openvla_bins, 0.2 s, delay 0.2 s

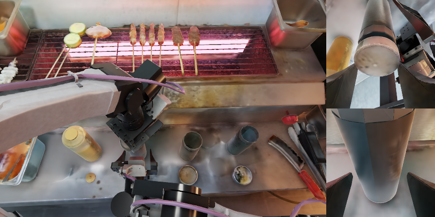R -88 150 676, -1 -87 49, 100 1 4, 84. L -96 89 552, 3 43 90, 71 63 -32, 61. Camera 708, 1 -46 -89

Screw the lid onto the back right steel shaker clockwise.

129 128 128 127 129 127 129 130 125 129 135 133 125 143
